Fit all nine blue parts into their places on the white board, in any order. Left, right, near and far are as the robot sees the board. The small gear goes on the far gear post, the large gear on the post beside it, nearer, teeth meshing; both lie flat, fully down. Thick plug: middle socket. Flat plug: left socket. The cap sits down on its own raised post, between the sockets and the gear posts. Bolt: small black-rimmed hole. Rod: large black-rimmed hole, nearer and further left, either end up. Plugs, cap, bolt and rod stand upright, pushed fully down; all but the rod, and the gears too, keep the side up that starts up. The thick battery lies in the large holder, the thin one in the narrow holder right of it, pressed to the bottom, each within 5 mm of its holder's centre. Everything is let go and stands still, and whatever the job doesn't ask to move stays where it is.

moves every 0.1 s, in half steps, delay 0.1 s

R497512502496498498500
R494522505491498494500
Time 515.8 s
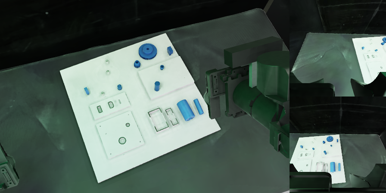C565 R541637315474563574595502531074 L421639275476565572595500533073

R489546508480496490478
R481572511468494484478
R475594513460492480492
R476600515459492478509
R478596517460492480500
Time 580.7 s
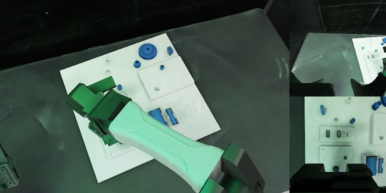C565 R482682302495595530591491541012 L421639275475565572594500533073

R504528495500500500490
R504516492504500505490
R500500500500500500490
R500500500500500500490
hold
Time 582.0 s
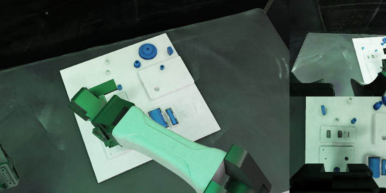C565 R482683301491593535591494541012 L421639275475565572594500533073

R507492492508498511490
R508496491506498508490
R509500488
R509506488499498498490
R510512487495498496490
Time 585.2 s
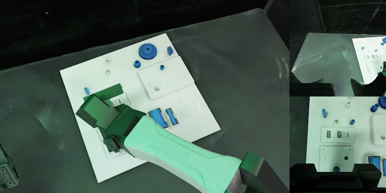C565 R483682301486591539591497540035 L421639275475565572594500533073

R509384543515500521500
R522408563515498516500
R534434582513498510500
R542452586510496507500
R526458565510494507500
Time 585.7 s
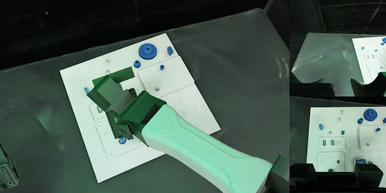C565 R488672309482588545592499538034 L421639275475565572594500533073

R522464566509492508500
R524468569508492507500
R530470580509492506500
R524476569508494504500
R526490568506494501500
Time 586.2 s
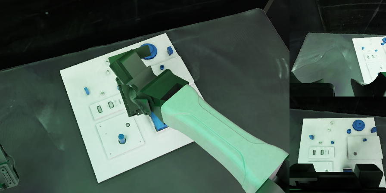C565 R496668322480585549593500538034 L421639275475565572594500533073

R528496571503492500500
R534496582503494500500
R528492569504494502500
R529490566506494501500
R530490570506492501500
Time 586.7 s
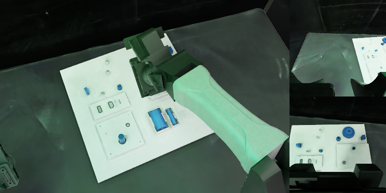C565 R504669336482584550593498537034 L421639275475565572594500533073

R534490582506492501500
R532492566504494502500
R535498564504494499500
R530500565504494499500
R524502559503492500500
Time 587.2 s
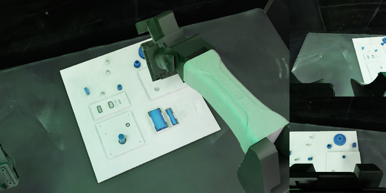C565 R510669347481583553593497537034 L421639275475565572594500533073

R525514551
R523522541499494498500
R513518530
R505518524497494500500
R503516520
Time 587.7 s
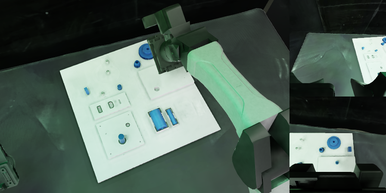C565 R514673354482584552592496539034 L421639275475565572594500533073

R504514519
R506516518498498501500
R506518515
R507522512
R504518512497498500500
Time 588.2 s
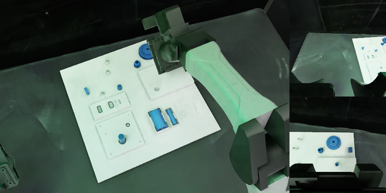C565 R514677355482584550592496539034 L421639275475565572594500533073

R506518511
R506518511
R506514511
R506510508
R506510508
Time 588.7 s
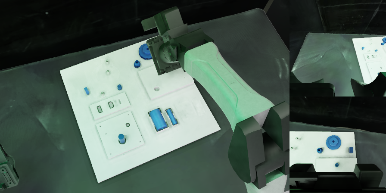C565 R514678356482585550592496539034 L421639275475565572594500533073

R506510508
R506510508
R506510508
R506510508
R506510508
R506510508
R506508508
R503502508
R499494506
R496490505
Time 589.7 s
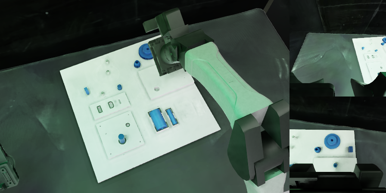C565 R515681356482586548592496540034 L421639275475565572594500533073

R496490505
R496490505
R496490505
R496490505
R496490505
R496490505
R496490505
R496490505
R496492505
R498494504
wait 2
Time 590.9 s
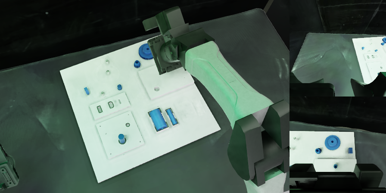C565 R515679357481585550592497540034 L421639275475565572594500533073

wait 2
R498512504
R496522508
R498522507
R498522507
R496516508
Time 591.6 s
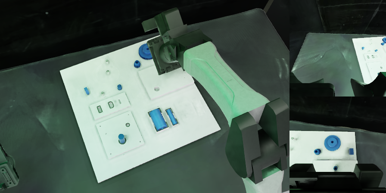C565 R514682358482585549592497540034 L421639275475565572594500533073

R496514508
R496514508
R498510507
R498510507
R496512508
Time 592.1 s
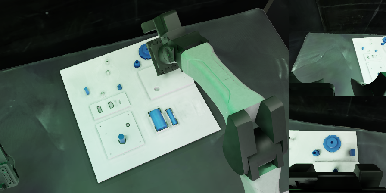C565 R514685359482585549592497540034 L421639275475565572594500533073

R496510508
R498506504
hold
hold
hold
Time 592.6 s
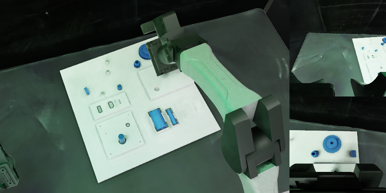C565 R513687360482585549592497540034 L421639275475565572594500533073

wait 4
R495500504501500502500
R492502509502500506500
R492502506
R496506501
R500508497
R502508499
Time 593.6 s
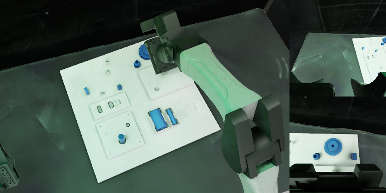C565 R512686361479584551591498541034 L421639275475565572594500533073

R502508499
R502508499
R502508499
R503506498
R503506498
R503506498
R503506498
R503506498
R503506498
R502506499
R500506497
R500506497
R500504497
R500504497
R500504497
R500504497
R500504497
R500504497
R500504497
R500504497
R500504497
R500504497499500498466
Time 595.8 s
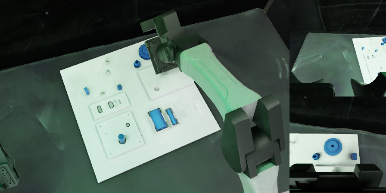C565 R512686361479584550592499540034 L421639275475565572594500533073

R500504497499500498466
R500504497499500498482
R502504499499500498492
R502504499499500498492
R502504499499500498492
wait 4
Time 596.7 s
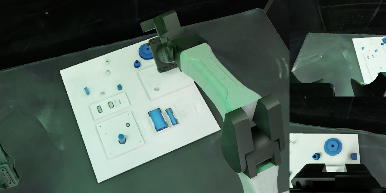C565 R512686361479584550592499540009 L421639275475565572594500533073

R500488500503500500492
R500472500506500501492
R500456503510500503492
R498440504511500504492
R498420504515500506492
R496402505518500507492
R490380493520500507492
R481360481522500509492
R471368457518500507492
R458392437514500505491
R448428419508500504491
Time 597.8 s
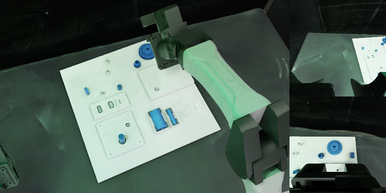C565 R511676359478582553592499540009 L421639275475565572594500533073

R462456431
R470466433501502502491
R470462430503504500491
R467452422503504500491
R469444438507504502491
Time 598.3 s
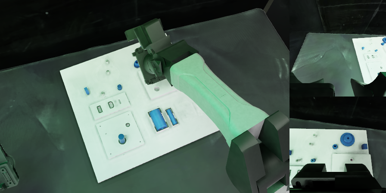C565 R502676345479585549591498541009 L421639275475565572594500533073

R465444436506502505491
R468450429505504504491
R468456419501504502491
R472456436504504502491
R470456435505504504491
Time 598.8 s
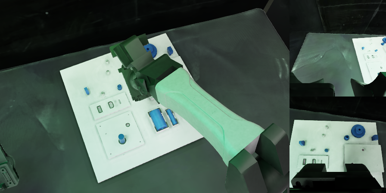C565 R494675331481587546591498542009 L421639275475565572594500533073

R472458431504504505491
R476458433502506503491
R474466437504504505491
R475474446504504505491
R486484458502504503491
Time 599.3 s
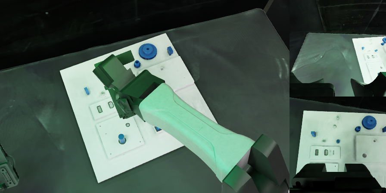C565 R487677318484589542591497541009 L421639275475565572594500533073

R490490470504504502491
R499488478
R501494484504502502491
R500498490504500502491
R498500491
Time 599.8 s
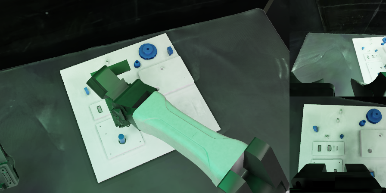C565 R486679315485590542592496540009 L421639275475565572594500533073

R498502491503500500491
R500502490
R500504490
R500510490500500497491
R502516489
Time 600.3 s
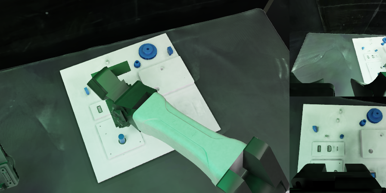C565 R486680315485589542592497540009 L421639275475565572594500533073

R499514488
R499510488
R499506488
R500504490
R500504490
R500504490
R500504490
R500504490
R500504490
R500504490
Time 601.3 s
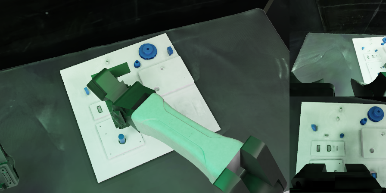C565 R486682315486590542592496540009 L421639275475565572594500533073

R501500492
R499496496
R499492498
R499492498
R499492498
R499492498
R499492498
R499492498
R500492500
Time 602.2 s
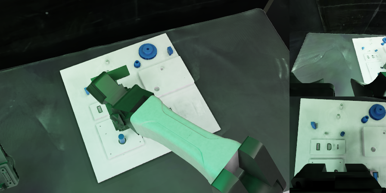C565 R486683314487590541592495540009 L421639275475565572594500533073

R500492500
R500490500
R500490500
R498488501
R498488501
R498488501
R498488501
R498490504
R496494505
R496498505
R498504504500500500491
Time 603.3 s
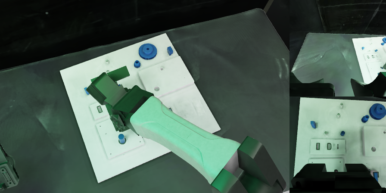C565 R486684314487590542592495540009 L421639275475565572594500533073

R501510502
R502514499
R502520499498500497491
R503522498496500495491
R503524498495500494491
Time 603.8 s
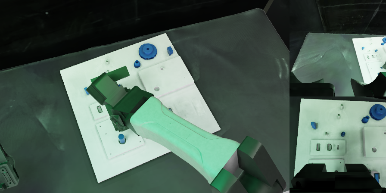C565 R486684314486590542592495540009 L421639275475565572594500533073

R503530498494500495491
R503534498492498493491
R505536496492498493491
R500500500500500500491
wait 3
R500508500
R502514499498500497491
R502514499
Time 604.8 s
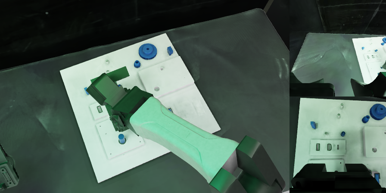C565 R486685314487590542592495540009 L421639275475565572594500533073

R502516499
R500518500
R498518501
R497518502499500498491
R495518504
R495518506500500500491
R498522504
R498524501
R505528496495500494491
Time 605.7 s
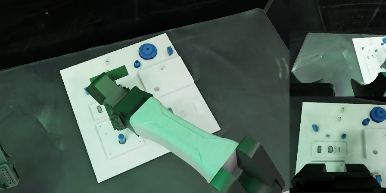C565 R484684315485589544592496540009 L421639275475565572594500533073

R506530495492500493491
R508528494496500495491
R508528491500500500491
R510528490502500503491
R500500500
R500500500500500500491
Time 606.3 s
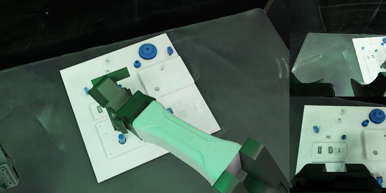C565 R484684316482587547592497539009 L421639275475565572594500533073

hold
R494502505
R500504500
R500504500
R498490501501500502491
R498476501504500505491
R497460502506500508491
R495446504510500510491
R496434505511500512491
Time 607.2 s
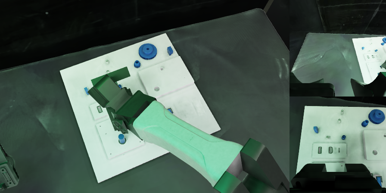C565 R484683316482586547592498539009 L421639275475565572594500533073

R498428504511500512491
R504444499502500503491
R511462494494500495491
R506480498491498494491
R496490508493498498491
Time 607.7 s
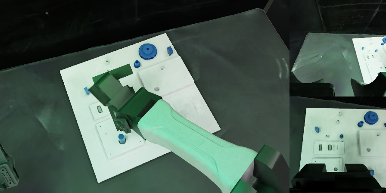C565 R486677314483587546592497539009 L421639275475565572594500533073

R493512508493498498491
R494528505492498496491
R494530505493498498491
R494524505
R494516505
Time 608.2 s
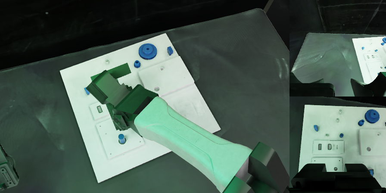C565 R486678314485589544592495540009 L421639275475565572594500533073

R495520504494498499491
R498528501493498498491
R498532501493498498491
R498526501493498498491
R498522501
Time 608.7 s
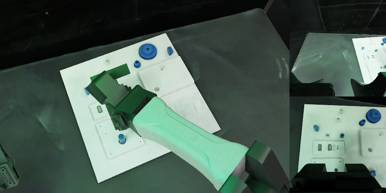C565 R486680314485589544592495540009 L421639275475565572594500533073

R498518501
R498518501
R498516501
R498514501
R498514501
R498514501
R498514501
R498514501
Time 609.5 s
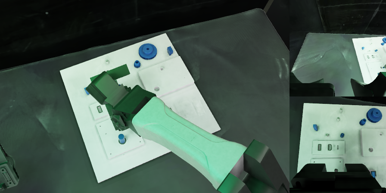C565 R486681314486589543592495540009 L421639275475565572594500533073

R498512501
R500504503
R499496506
R500494507
R500492507
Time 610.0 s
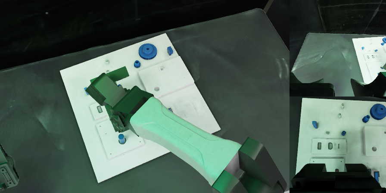C565 R486683313486590541591496540009 L421639275475565572594500533073

R500494507
R500494507
R500494507
R500494507
R500494507
R500492507
R499494506
R498494504
R498496501
R498496501
R498502504
R498508504
R498514504500500497491
R500516503
R500518503
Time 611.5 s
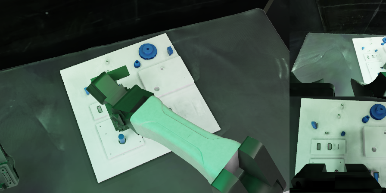C565 R486684314487590541591495540009 L421639275475565572594500533073

R500514503500500497491
R502520499
R503524498498500494491
R500500500500500500491
hold
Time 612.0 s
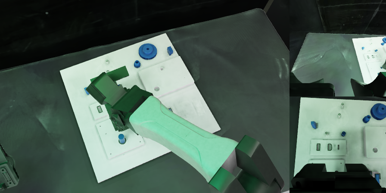C565 R485685314487590541591495540009 L421639275475565572594500533073

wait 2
R499504498
R500508500
R498508501
R497508502
R498508504
R495508506503500500491
R495506506
R495506504
R498508501500500500491
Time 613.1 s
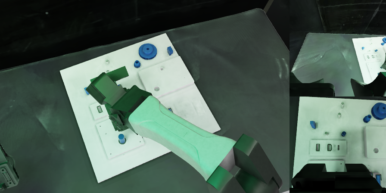C565 R485686315487590541591495540009 L421639275475565572594500533073

R500512500
R499512498502500503491
R502512496506500505491
R502508493509500508491
R500500500500500500491
R500500500500500500491
hold
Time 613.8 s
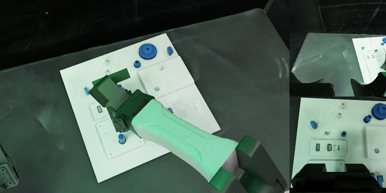C565 R485686315485589542591496541009 L421639275475565572594500533073

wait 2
R498494501502500503491
R498490501504500505491
R498488501
R500488497508500507491
R502490496510500510491
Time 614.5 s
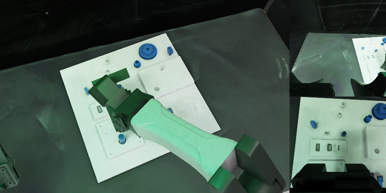C565 R485687315484589543591496541009 L421639275475565572594500533073

R500500500500500500491
R500500500500500500491
hold
hold
hold
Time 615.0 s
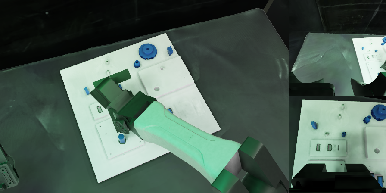C565 R485687315483588544591497541009 L421639275475565572594500533073

R498494501502500503491
R498488501
R498488501
R500488497508500507491
R502490496510500510491
R504492492511502512491
R506492491513502510491
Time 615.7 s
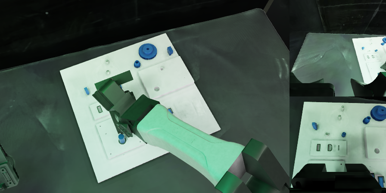C565 R486687314480586547591499541009 L421639275475565572594500533073

R506498488508502507491
R508502487505502504491
R512506486502502499491
R514512485498502497491
R514514485495502494491
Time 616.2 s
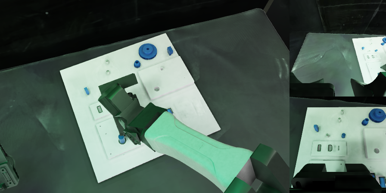C565 R486687314475582551591502541009 L421639275475565572594500533073

R514520482494502492491
R515524479494502492491
R517526480493502490491
R519532479492502489491
R521536477489502488491
R522538476489502488491
R523544473488502487491
R521550472486502485491
R523550473486502485491
R524556472485502484491
R526562471485502484491
R500500500500500500491
hold
R499502496
R499504496
R499504496499500498516
R499504496499500498516
R499504496499500498515
R499504496
R499504496
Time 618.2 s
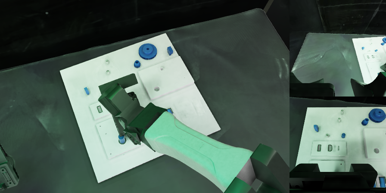C565 R486687314475582551591502541024 L421639275475565572594500533073

R499502496
R500502497
R499486498502500503500
R497468502505500506500
R497440502509500508511
R494414502511500512511
R507400527512500513500
R518390554516500515500
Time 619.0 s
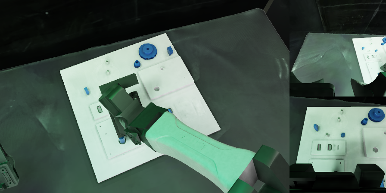C565 R486685314476583551591502541035 L421639275475565572594500533073

R515404554516500515500
R530426560514498509500
R532444563512496506500
R536448573511496504500
R527456560511496504500
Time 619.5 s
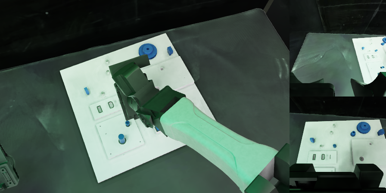C565 R493675327473578556592504539034 L421639275475565572594500533073

R527468560508494501500
R530482560504494499500
R535484574504494499500
R532488556504496499500
R532490556503494498500
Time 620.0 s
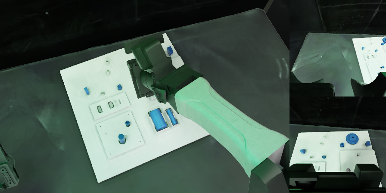C565 R501672340473576559592503538034 L421639275475565572594500533073

R531488562503494498500
R534486572504494499500
R532488556504496499500
R534490557504496499500
R532490561504494499500
